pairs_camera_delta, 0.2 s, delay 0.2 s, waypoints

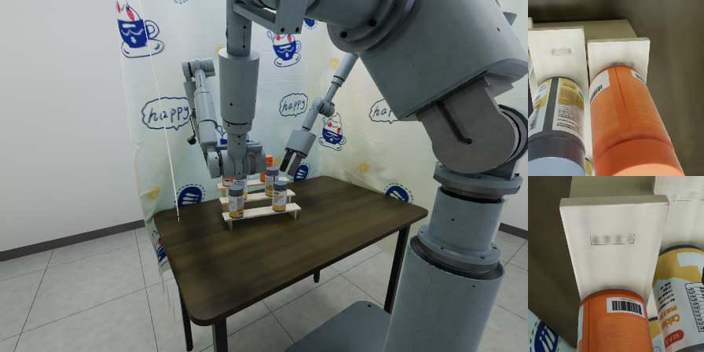R 99 -24 991, -40 91 9, 33 23 -92, 78. L -200 -57 854, 12 88 47, -32 -41 85, 75. Camera 430, 0 -95 -30

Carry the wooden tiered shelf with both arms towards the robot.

R: position x=-1 y=+10 z=+3 rotation rx=+0.2 ry=-0.2 rz=-0.5 grip=-3 | L: position x=+5 y=+20 z=+11 rotation rx=+0.7 ry=+0.7 rz=-1.7 grip=+1
